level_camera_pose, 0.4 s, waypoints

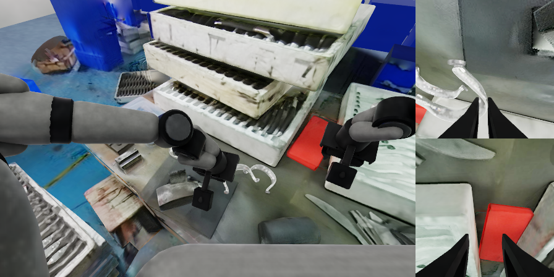R 316 404 324, 13 96 23, -86 0 51, 34. L 45 471 326, 30 91 30, -89 16 42, 9. Base. Camera 541, 0 72 70, 100 0 0
R579601331513596523414500551034 L511618331530591530411516542009 B500500500

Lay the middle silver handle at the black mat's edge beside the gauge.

R579601331513596523414500551035 L503618314516595527401515505000
